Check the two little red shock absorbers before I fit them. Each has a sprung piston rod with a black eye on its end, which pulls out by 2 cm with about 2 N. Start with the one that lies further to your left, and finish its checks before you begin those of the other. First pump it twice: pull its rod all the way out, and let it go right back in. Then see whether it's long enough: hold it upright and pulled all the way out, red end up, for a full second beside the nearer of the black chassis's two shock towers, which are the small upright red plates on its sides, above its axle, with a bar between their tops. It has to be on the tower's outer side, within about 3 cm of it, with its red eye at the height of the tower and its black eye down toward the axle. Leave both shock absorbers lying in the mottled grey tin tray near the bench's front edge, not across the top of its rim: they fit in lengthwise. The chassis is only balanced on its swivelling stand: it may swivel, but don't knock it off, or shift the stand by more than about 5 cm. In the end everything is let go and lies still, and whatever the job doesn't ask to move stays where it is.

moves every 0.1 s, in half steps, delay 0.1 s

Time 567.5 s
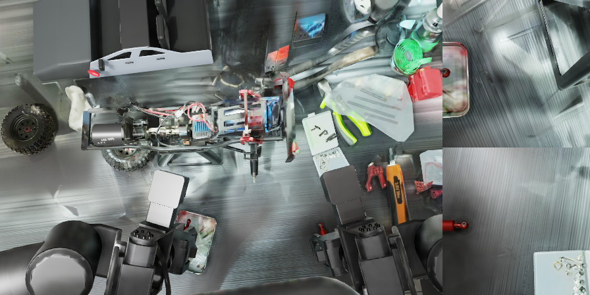C576 R534698257488598518596507528032e596635196 L471698261515595526596492472011e385622227

L494512497495500507490
L494512497493500505490
L494512495493498505490
Re509496507 L494512499495498507490
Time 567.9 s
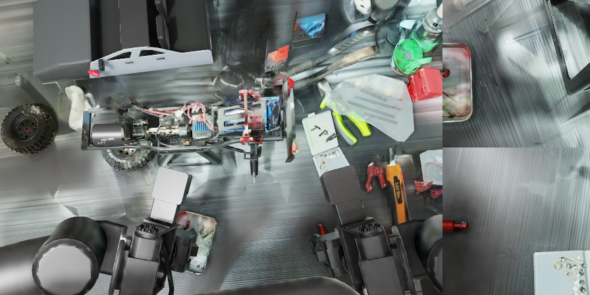C576 R534698257488598518596507528032e597634196 L471700261511597522596495474011e386624228

Re511496507 L496514496493500505490
L496512496494500503490
L494506497
L496504500
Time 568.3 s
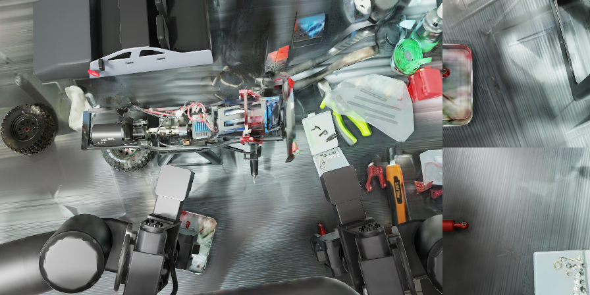C576 R534698257488598518596507528032e598634197 L471701260510598519597495475011e387625229

L496504500
L494504497
L494504497
L494504497
L494504497
L494504497
L494504497
L496502500
hold
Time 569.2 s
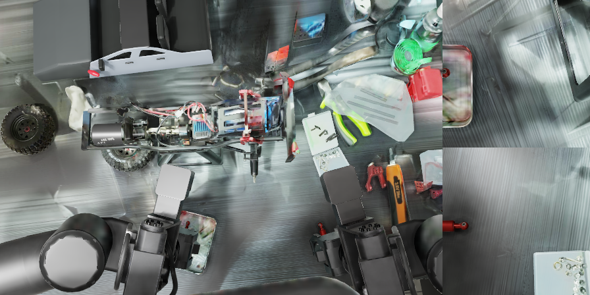C576 R534698257488598518596507528032e598634197 L471702260509598519597496475011e387625230

hold
hold
L498504500
L500508500
L500510498
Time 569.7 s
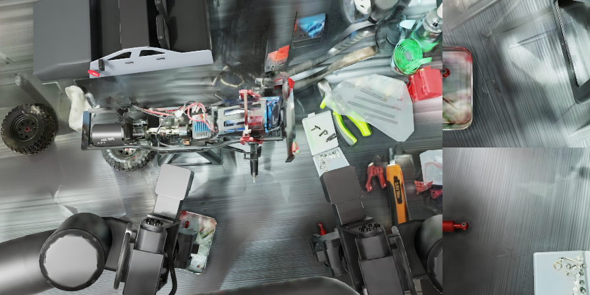C576 R534698257488598518596507528032e598634197 L470703261509598519597496475011e387625230

L502512496
L502510496
L502508496
L502508496
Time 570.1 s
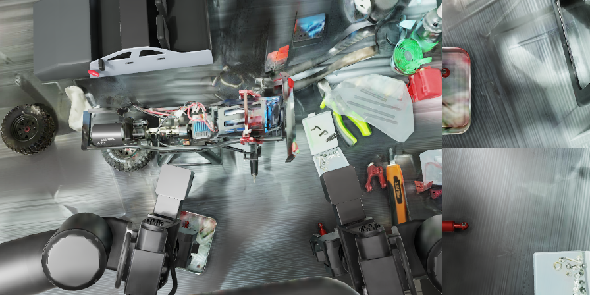C576 R534698257488598518596507528032e598634197 L470704261509598519597496475011e388625229

L502506496500500500514
L502504496500500500509
L502502496500500500507
L502502496
